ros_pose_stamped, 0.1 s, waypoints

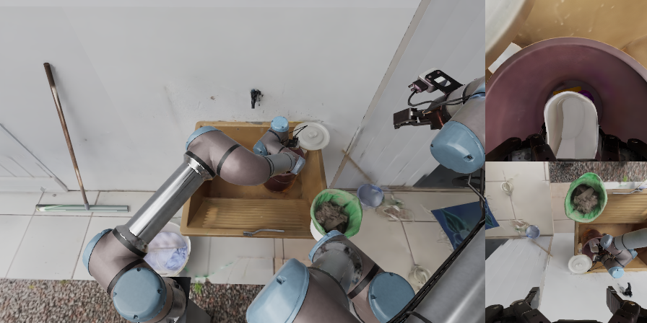R 378 -373 1293, 47 1 -88, 2 100 3, 88. L 720 -125 606, 5 -11 -99, -98 18 -7, 59. Camera -104 45 1856, 54 2 -84, 2 -100 -1
right_pose: {position: {x: 0.3777, y: -0.3727, z: 1.2932}, orientation: {x: 0.014, y: 0.970, z: 0.011, w: 0.244}}
right_gripper: {position: 0.0876}
left_pose: {position: {x: 0.7197, y: -0.1246, z: 0.6057}, orientation: {x: 0.639, y: -0.767, z: 0.059, w: 0.014}}
left_gripper: {position: 0.0590}

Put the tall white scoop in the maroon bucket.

left_pose: {position: {x: 0.7206, y: -0.1244, z: 0.5935}, orientation: {x: 0.639, y: -0.766, z: 0.061, w: 0.015}}
left_gripper: {position: 0.0804}
